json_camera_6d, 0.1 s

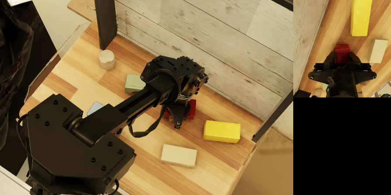R 58 18 794, -1 36 93, -12 93 -36, 29. Camera 771, 0 -36 -93
{"arm": {"position": [0.058, 0.018, 0.794], "rotation": [0.992, 0.118, -0.039, -0.124, 0.926, -0.358], "gripper": 0.029}}

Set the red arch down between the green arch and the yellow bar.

{"arm": {"position": [0.059, 0.018, 0.802], "rotation": [0.993, 0.105, -0.060, -0.119, 0.932, -0.344], "gripper": 0.000}}
